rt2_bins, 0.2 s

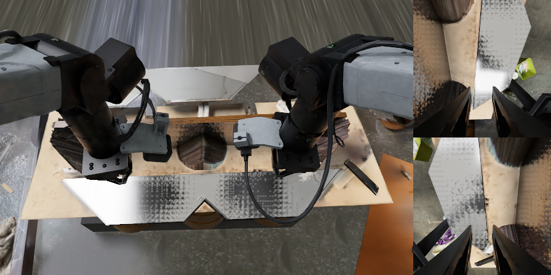R 276 -141 56, -6 8 -99, 99 -8 -7, 35. L 268 148 65, -7 -4 -100, -99 -15 8, 37. Camera 58 6 547, 49 -2 -87, -3 -100 1

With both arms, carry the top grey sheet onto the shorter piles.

0 129 132 126 126 129 133 164 128 125 123 129 130 122 160
